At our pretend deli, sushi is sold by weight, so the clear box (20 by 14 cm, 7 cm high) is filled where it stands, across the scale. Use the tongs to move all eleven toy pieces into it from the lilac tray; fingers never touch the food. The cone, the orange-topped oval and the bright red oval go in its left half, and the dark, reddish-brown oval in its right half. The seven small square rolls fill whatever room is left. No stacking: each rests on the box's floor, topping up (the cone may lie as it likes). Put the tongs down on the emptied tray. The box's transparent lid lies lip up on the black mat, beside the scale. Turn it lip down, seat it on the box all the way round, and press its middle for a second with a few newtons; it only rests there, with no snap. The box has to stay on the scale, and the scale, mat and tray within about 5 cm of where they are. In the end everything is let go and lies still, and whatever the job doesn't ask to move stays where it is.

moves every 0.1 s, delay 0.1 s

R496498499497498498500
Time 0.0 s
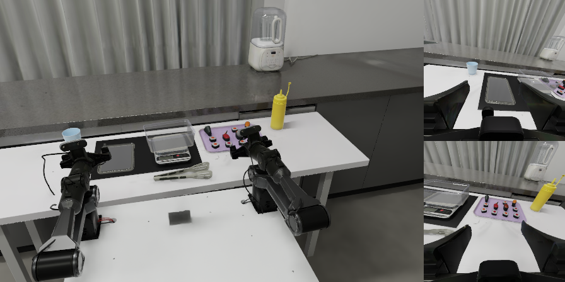C531 R534664521474531591593484532099 L396652494484510598597486518099

R493497499495495496500
R484492498489489491500
R477483498485484488500
R470479499483480485492
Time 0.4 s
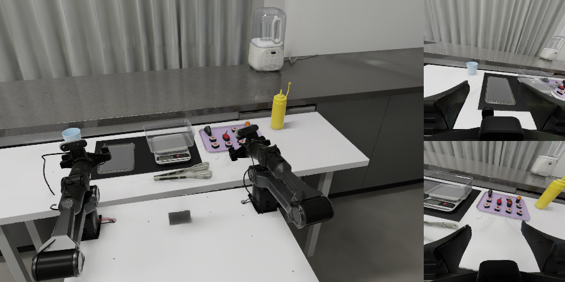C531 R532666520472539587591482537099 L396652494484510598597486518099

R467481500483478483492
R464486501483477481493
R463489501484477480500
R461493501485476479494
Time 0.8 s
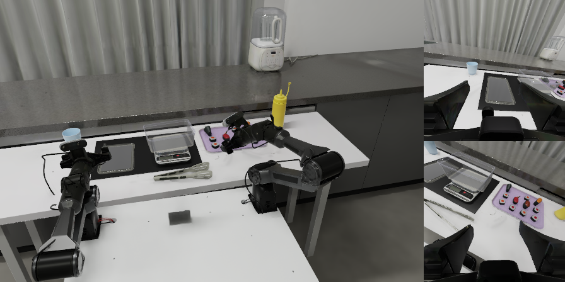C531 R520661519461565565572478566090 L396652494484510598597486518099

R460496500485477479500
R458500497485476479495
R456503495486475478500
R455508491486474477495
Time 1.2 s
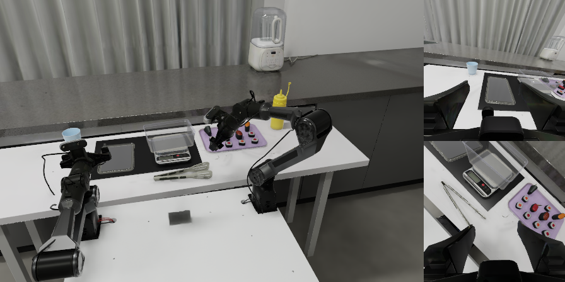C531 R508661519462581544550477584084 L396652494484510598597486518099

R455512487486473477500
R456516481487473477494
R457519477488473476500
R461522472488474476494
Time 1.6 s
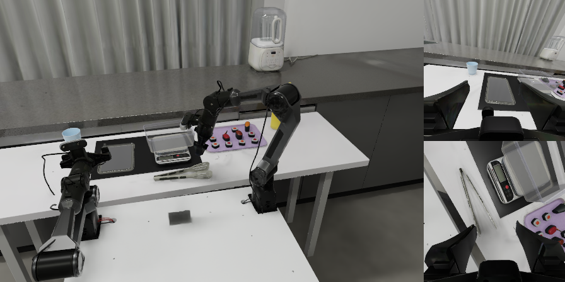C531 R490668517478596518512484598076 L396652494484510598597486518099

R465522470489474476500
R477516473491479481500
R488508477493484485500
R500497485496491490500
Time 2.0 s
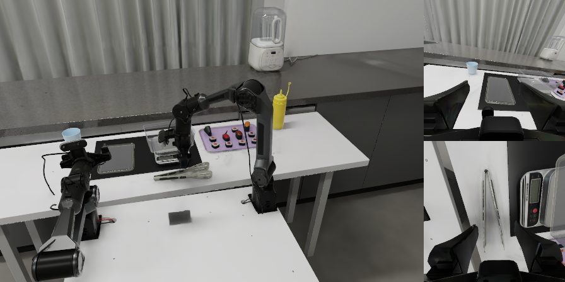C531 R476677510495600505486494599071 L396652494484510598597486518099

R508490490497496493500
R512486493498499496500
R513485494499499496500
R513485494499499497500
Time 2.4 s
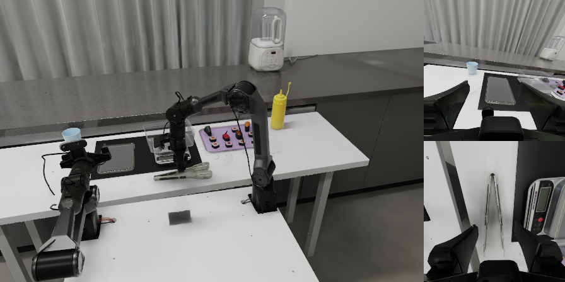C531 R473680509500600503479497598071 L396652494484510598597486518099

R513485494499499497500
R511486494498500497500
R510490495499500497500
R507495497
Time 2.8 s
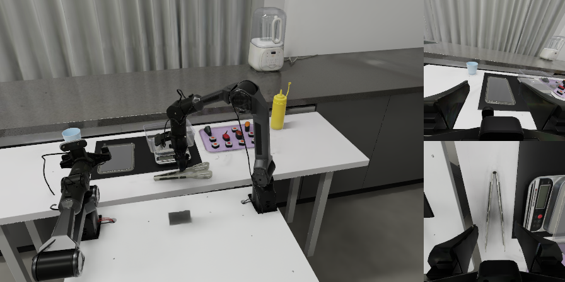C531 R475678508501600502479498598071 L396652494484510598597486518099

R504498498
R502500499
hold
hold
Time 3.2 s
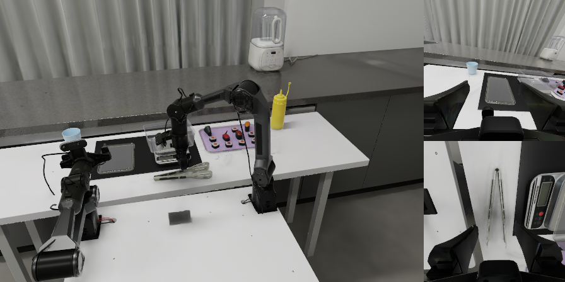C531 R476677507503600502478499598071 L396652494484510598597486518099

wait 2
R499507501500500497500
R498513501501501495500
R497524502502502491500
R496532503503503487500
R497533504503502487500
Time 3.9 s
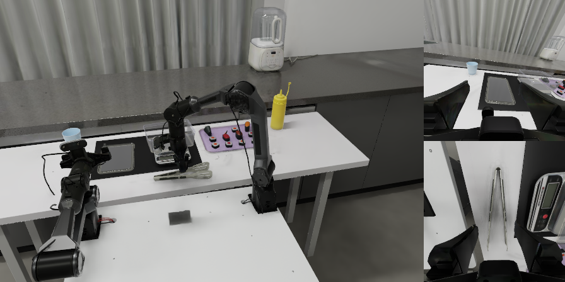C531 R475681506508600502479500598071 L396652494484510598597486518099

R499531504503502487500
R502523504503501490500
R503517504503501492500
R504509503502500495500
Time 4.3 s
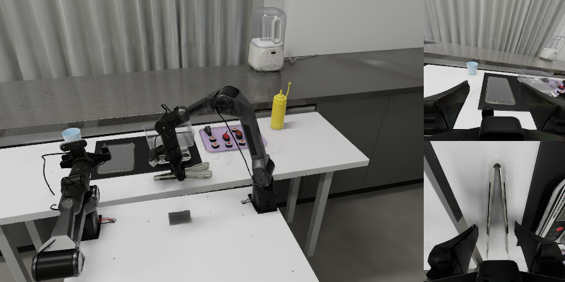C531 R473690507519598504481500598071 L396652494484510598597486518099

R504504503502500497500
R504501503
R504501503
R504501503501499498465
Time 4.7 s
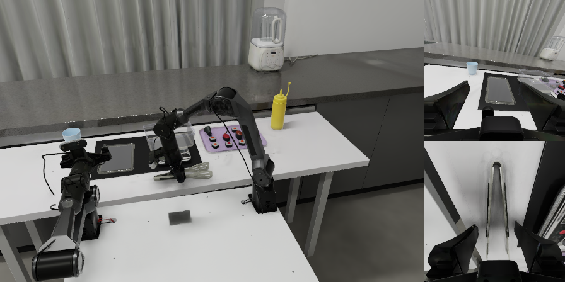C531 R473692507521598504481500598071 L396652494484510598597486518099

R504500502501499498465
R504501502501500498479
R503501501
R503500500
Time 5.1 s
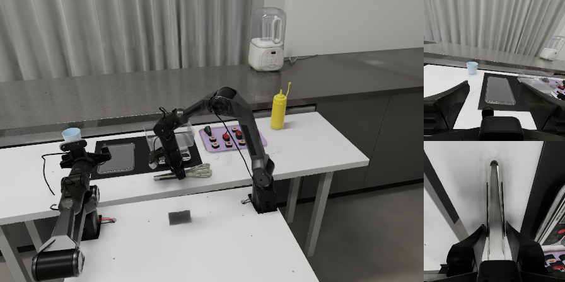C531 R474691507521598505481499598037 L396652494484510598597486518099

R502500500
hold
R506500501500500499500
R511501502500500498500
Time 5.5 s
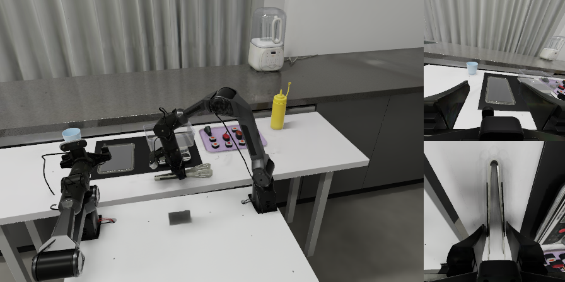C531 R474692508522597506481499598037 L396652494484510598597486518099

R523501504500500496500
R533501506501500494500
R540501508501500493500
R543501510501500492500
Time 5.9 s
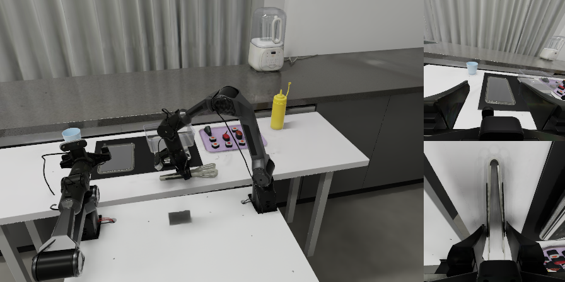C531 R481692508527596506481499598037 L396652494484510598597486518099

R542501510501500492500
R541501510502499492500
R539501509502499492500
R537501509502499492500
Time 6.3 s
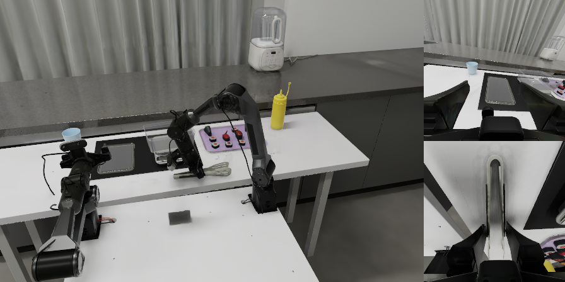C531 R493692510535593507481499598037 L396652494484510598597486518099

R529501508501500494500
R523501506501500496500
R514500504
R508500503
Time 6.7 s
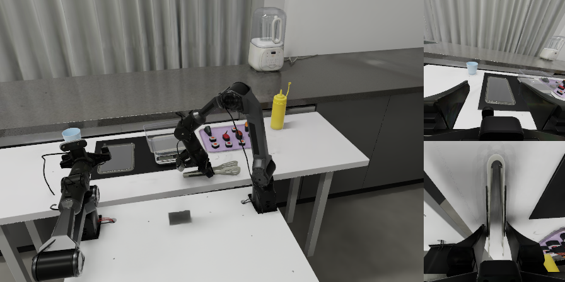C531 R503692512541591509481499598037 L396652494484510598597486518099

R505500502
R504501502
R504501502499499498473
R504500502499499498473
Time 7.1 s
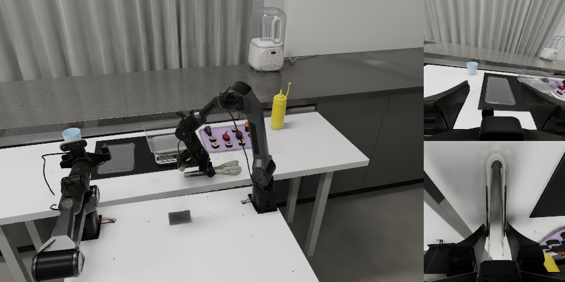C531 R503692512541591509481498598031 L396652494484510598597486518099

R504500501499499498486
R503500500500500499495
R503500500500500499495
R503500500500500499495
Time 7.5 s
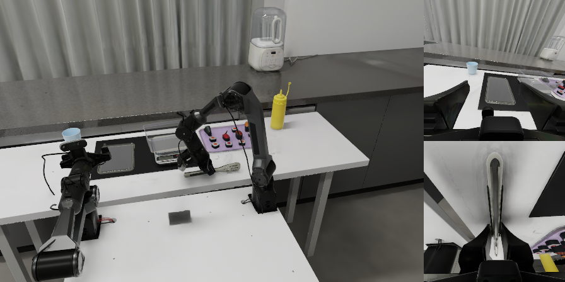C531 R503692513541591509481499598016 L396652494484510598597486518099

R502501499500500499505
R502501499
R502500499
R502500499
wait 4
R500495500499500502500
R500490500499500505500
R498477501498500512500
R494467502498501518500
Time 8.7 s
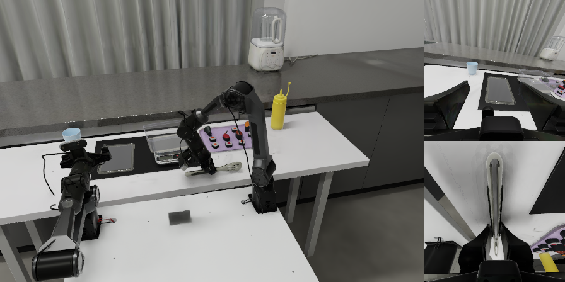C531 R505690513540591509480499598016 L396652494484510598597486518099

R485464505500503524500
R477466508503505528500
R467468513506507532500
R459470518509509535500
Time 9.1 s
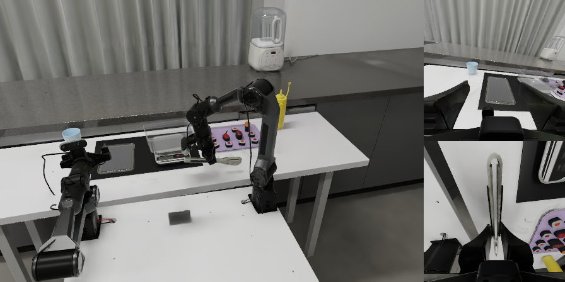C531 R504680514523597509484495599016 L396652494484510598597486518099

R455467522511510538500
R453462525513511539500
R455456528514512541500
R456451530515514542500
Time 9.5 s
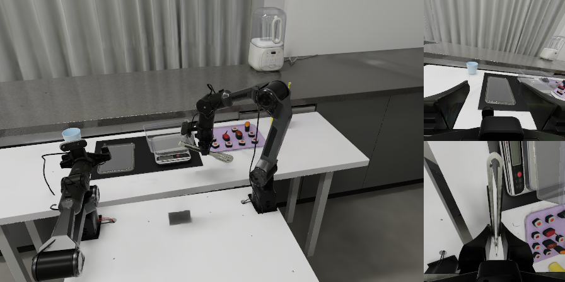C531 R495671519490598518499482598016 L396652494484510598597486518099

R460446531515515542500
R463441533515515542500
R468437534516516542500
R473433536517516543500
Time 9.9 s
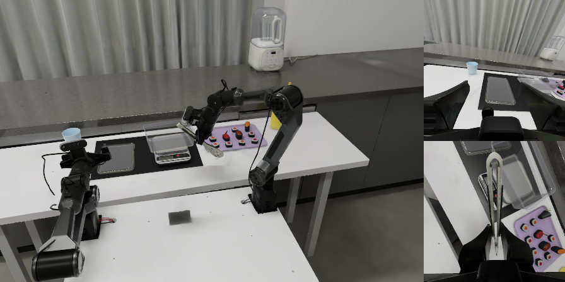C531 R489661525464588532520474594016 L396652494484510598597486518099

R480430537518518544500
R486427539519519544500
R495427540520521543500
R503426540520522543500
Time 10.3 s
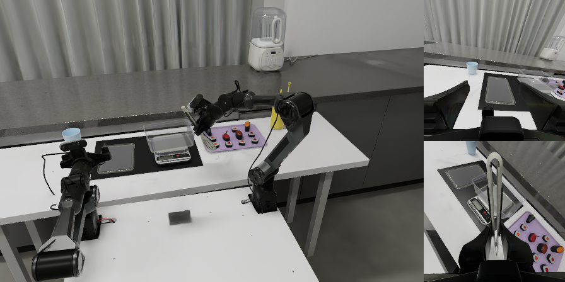C531 R488651531446569549544474586016 L396652494484510598597486518099

R513429540520524543500
R521431539521525542500
R532438538522527540500
R542442537522529539500
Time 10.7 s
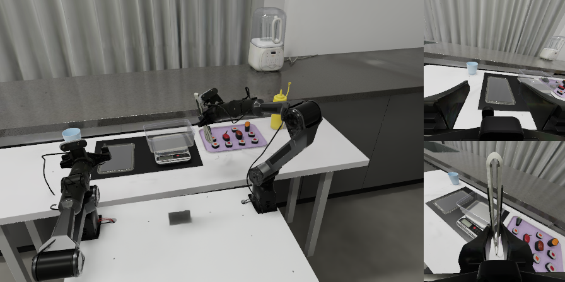C531 R494643539443546567569483570016 L396652494484510598597486518099

R554451534522532536500
R562458531522534533500
R567467525521534528500
R569472521521533523500
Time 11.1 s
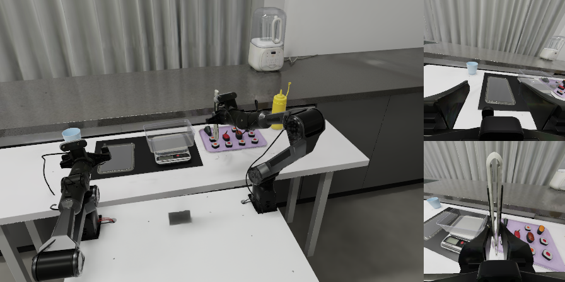C531 R508643544456527585589498546016 L396652494484510598597486518099

R558476519518528516500
R546478519516524512500
R528480523513517507500
R516484527510513503500
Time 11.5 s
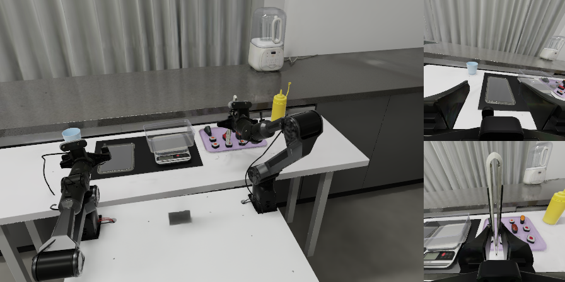C531 R522648546473522594596506526016 L396652494484510598597486518099

R508486528508509501500
R504485529508508499500
R504476528510507501520
R503470526513507501520
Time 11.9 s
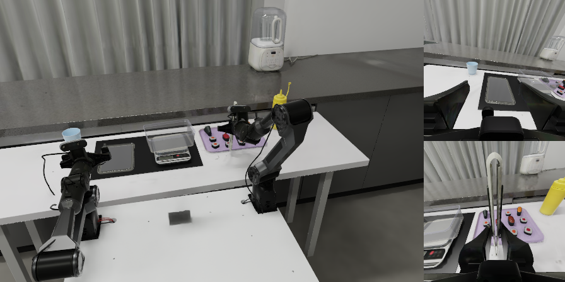C531 R524658550480533592598505520020 L396652494484510598597486518099

R505465523515507502511
R505463520516506503500
R506459519517506503500
R505458519517506503500
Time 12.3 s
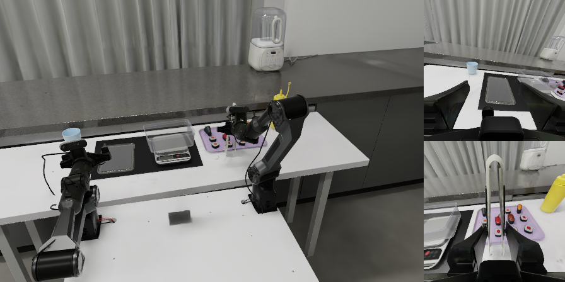C531 R523660551481536591598504519036 L396652494484510598597486518099

R505458519518506503500
R505459519517506503500
R506463516516505503500
R506470512514505502500
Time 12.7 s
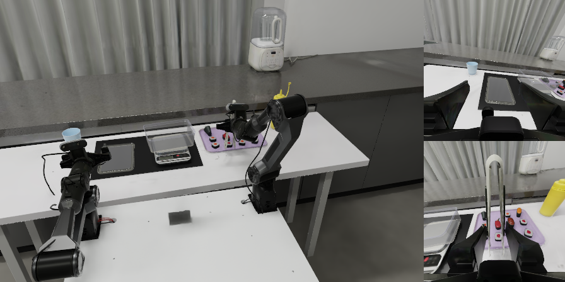C531 R523657553482532593598504518036 L396652494484510598597486518099

R506477508511504502500
R505482505509503501500
R504486503507502501500
R503490502505501501500
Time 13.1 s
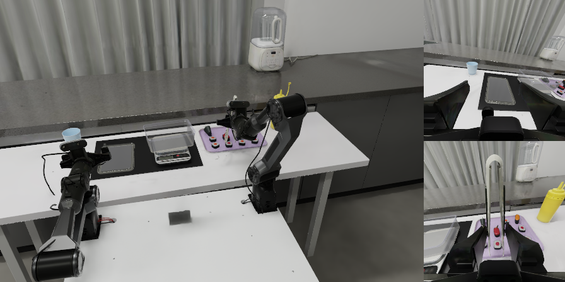C531 R524652556484524596599504515036 L396652494484510598597486518099

R501494501
R500497500
hold
hold
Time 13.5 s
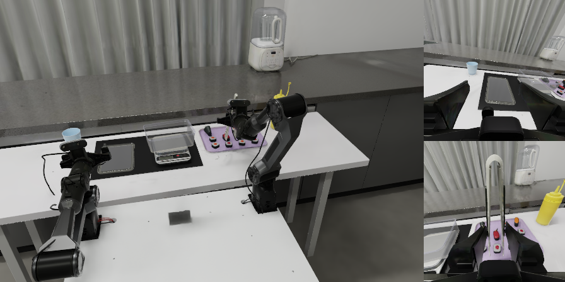C531 R524650556485521597599504515036 L396652494484510598597486518099

hold
hold
hold
hold
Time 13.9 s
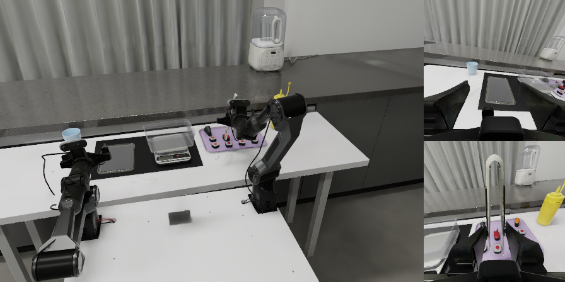C531 R524650556484521596599504515036 L396652494484510598597486518099

R500503506498501499500
R499507512497501499500
R496512522495502498500
R494517529494503497500
R493522528493502496500
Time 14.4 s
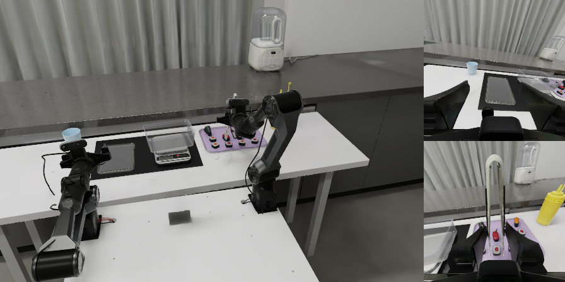C531 R524652561486524596599503513036 L396652494484510598597486518099

R495525524492502496500
R497523516493502496500
R497519510494501497500
R499511504497501498500
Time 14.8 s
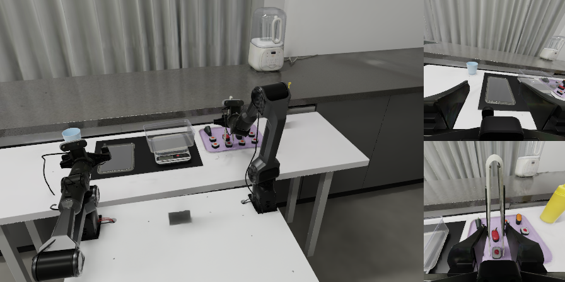C531 R522659567489532594599501512036 L396652494484510598597486518099

R500505501
hold
hold
hold
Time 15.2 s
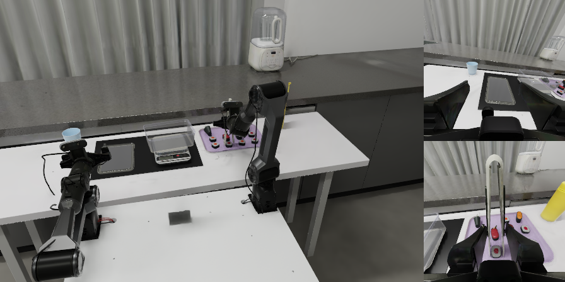C531 R522662568490535593599499511036 L396652494484510598597486518099

hold
R500498500500500500490
R500498500500500500490
R499499500500500500494
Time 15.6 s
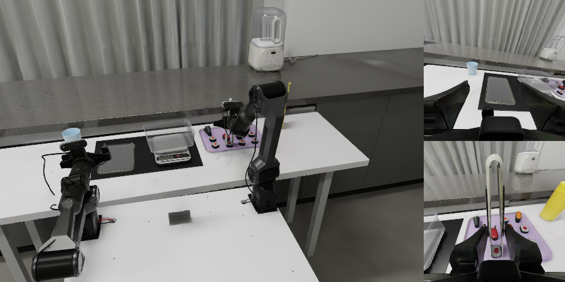C531 R522663568490535593599499511032 L396652494484510598597486518099

R499499500500500501495
R499499500500500501495
R500493498501499501505
R501488496503499502500
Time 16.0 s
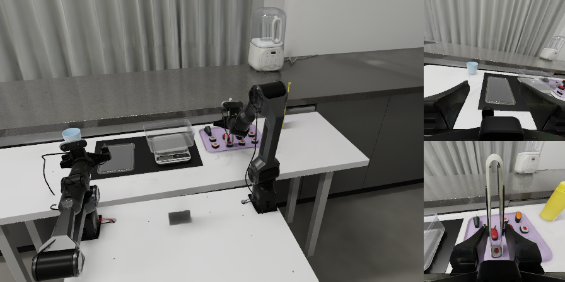C531 R522662568491535593599499510031 L396652494484510598597486518099

R501471491508499504500
R502458486512498506500
R496445481515496507500
R490439479516495508500
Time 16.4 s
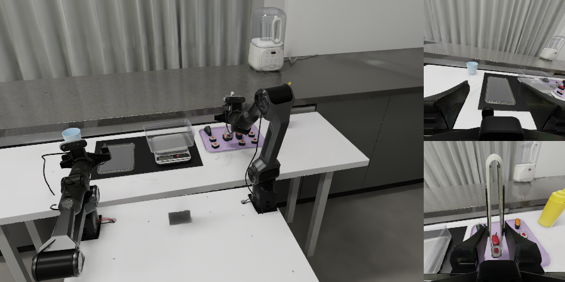C531 R523651566488524596599503511031 L396652494484510598597486518099

R477442483514493508500
R468448488510492507500
R457457496506492505500
R449464500502491503500
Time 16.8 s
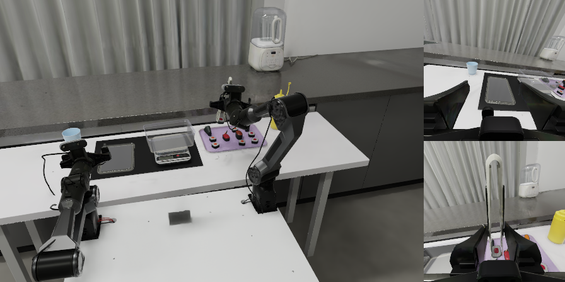C531 R516633562481507598598510519031 L396652494484510598597486518099

R442475505498492501500
R436486509495492499500
R430500511492492497500
R428509512491492495500
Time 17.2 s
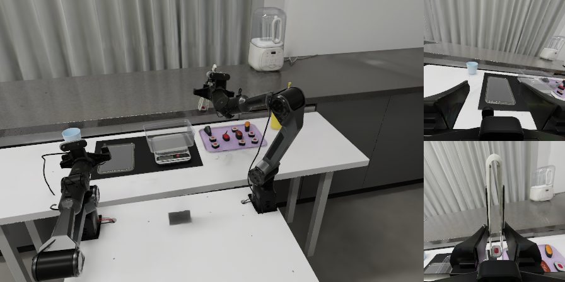C531 R496620564472504596595516527031 L396652494484510598597486518099

R432523511491492492500
R437532510491492490500
R451541509492493489500
R463545508493494489500
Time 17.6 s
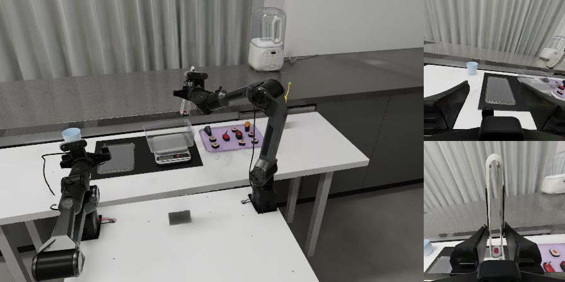C531 R478625567469514594595514529031 L396652494484510598597486518099

R476543507494495490500
R484538507494496491500
R490526505496497494500
R493517504497497495500
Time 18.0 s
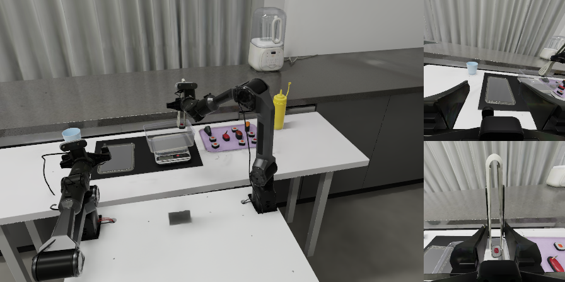C531 R471642571470526592595505529031 L396652494484510598597486518099

R495507502499496497500
R496501500500496499500
R495498499500496500500
R495497498500496499500
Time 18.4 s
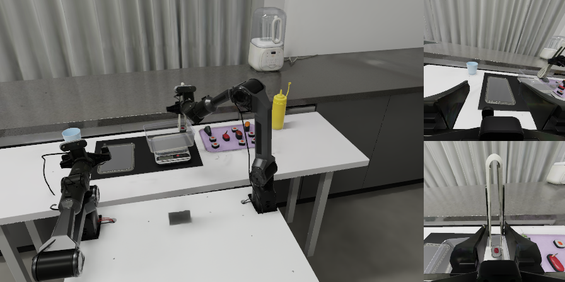C531 R471646572472529592596503529031 L396652494484510598597486518099

R495497498500496499500
R495497498500496499500
R495496499500496500500
R497496499501497500500
R498495499
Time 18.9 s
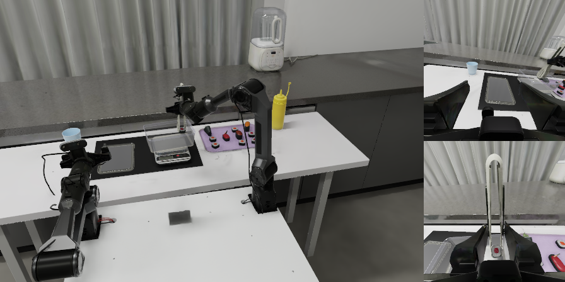C531 R469647572470530590595503531031 L396652494484510598597486518099

R500496499
R501498500
hold
hold
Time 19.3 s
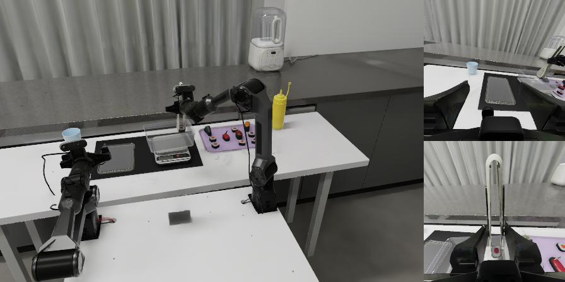C531 R469645572468529590595502533031 L396652494484510598597486518099

hold
R501505503499501499500
R502510506499502498500
R500519507497501496500
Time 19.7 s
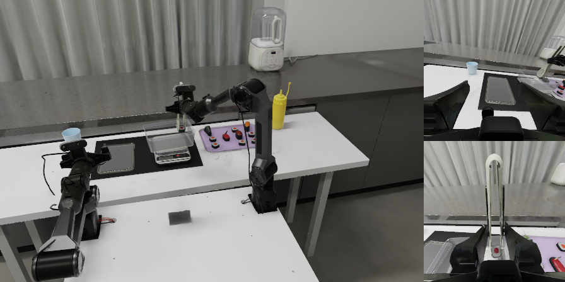C531 R469645572468529590595503532031 L396652494484510598597486518099

R496528507496501495500
R496523505497501496500
R497514503498500497500
R499506502499500499514
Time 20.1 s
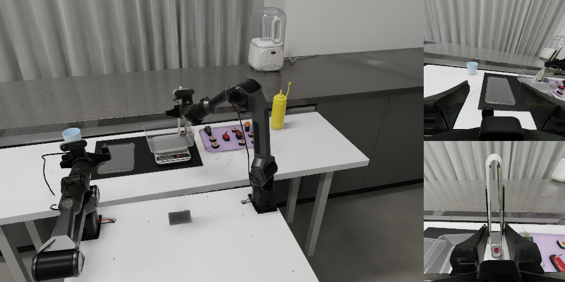C531 R469651573470533590595500531031 L396652494484510598597486518099

R499502501500500499505
R500502501
R499502501
R499502501
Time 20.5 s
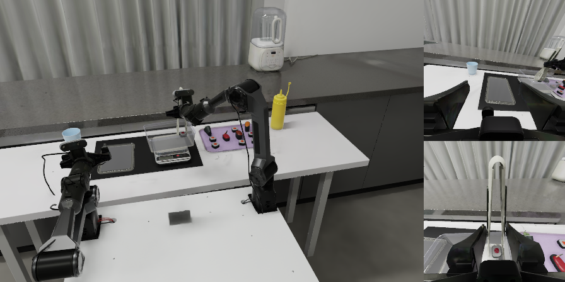C531 R469652573470533590595500531037 L396652494484510598597486518099

hold
hold
R502494499501501501500
R503488498502501502500
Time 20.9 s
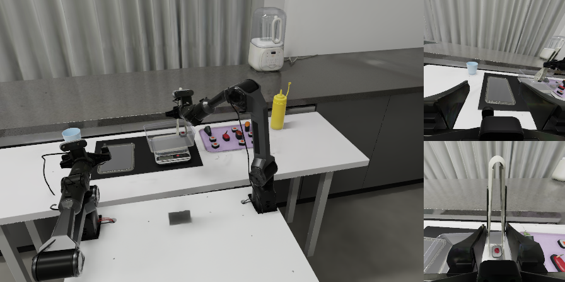C531 R469653574471534589595499531037 L396652494484510598597486518099

R507473495504501505500
R510458493506501508500
R517446490508501511500
R522443488508501511500
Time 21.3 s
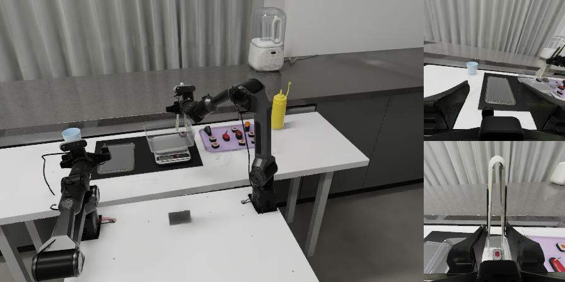C531 R470644573469528591595503532037 L396652494484510598597486518099

R533445486509502511500
R541448485509503510500
R553461484509504509500
R560471483510505507500
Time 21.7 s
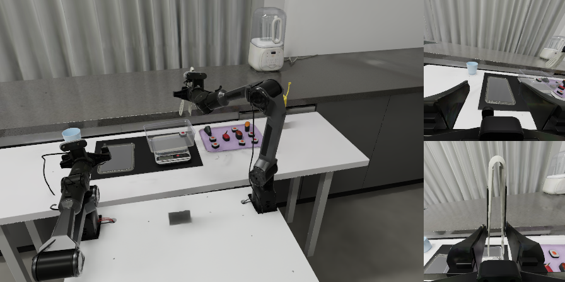C531 R480625569468515594595512530037 L396652494484510598597486518099

R565488483509506505500
R567499483508507503500
R566512485506508501500
R564520488505509499500
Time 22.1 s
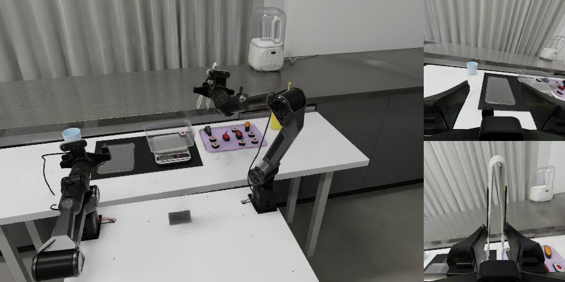C531 R502619563474503597596515525037 L396652494484510598597486518099

R561531491502511497500
R560538494499512496500
R556547500494513495500
R552553505490514495500
